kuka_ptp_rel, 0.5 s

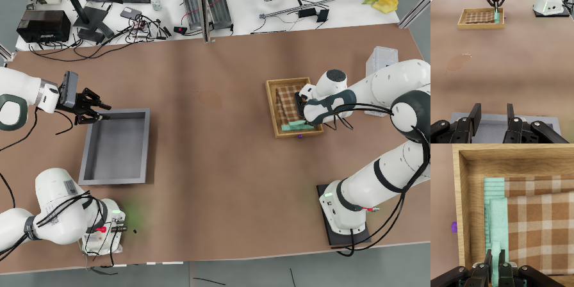R joints 30 0 -17 -159 2 159 -80, 370 -446 60, -1 0 -100, 100 1 -1, 12. L joints 115 85 -119 -155 28 113 52, 328 405 354, 0 -71 -71, -100 0 0, 37. Camera -183 30 1201, 38 -2 -92, -8 -100 -1

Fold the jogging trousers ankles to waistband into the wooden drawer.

R: PTP_REL {A1 0.38, A2 1.75, A3 0.47, A4 -1.19, A5 2.04, A6 2.86, A7 -1.13}
R: GRIP(0.0)
L: GRIP(35.9)
